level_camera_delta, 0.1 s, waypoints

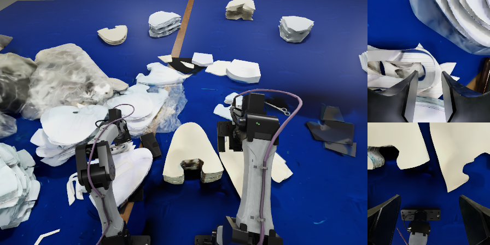R 177 560 322, 1 89 45, 100 0 0, 87. L -344 839 527, -18 89 41, 92 1 39, 34. Camera 873, -1 78 62, 100 1 0

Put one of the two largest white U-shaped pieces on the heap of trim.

R500500500 L470446475501500500501
